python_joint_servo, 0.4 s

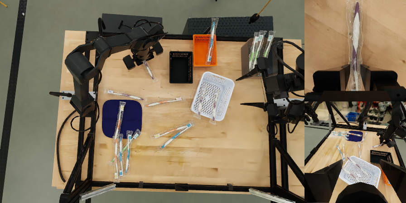R joints -26 61 60 -39 -29 -23, 56 -151 278, -14 81 -57, 98 19 2, 79. L joints 44 116 72 -46 0 -77, 242 203 12, -1 0 -100, -50 86 0, 18. Camera -48 154 873, 10 0 -100, 3 -100 0
right.servo_j([-0.452, 1.064, 1.041, -0.686, -0.511, -0.408])
right.gripper.move(0.079)
left.servo_j([0.773, 2.028, 1.265, -0.810, 0.001, -1.339])
left.gripper.move(0.018)

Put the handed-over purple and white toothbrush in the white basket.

right.servo_j([-0.480, 1.007, 1.008, -0.652, -0.535, -0.342])
right.gripper.move(0.080)
left.servo_j([0.772, 1.957, 1.360, -0.987, -0.004, -1.341])
left.gripper.move(0.000)
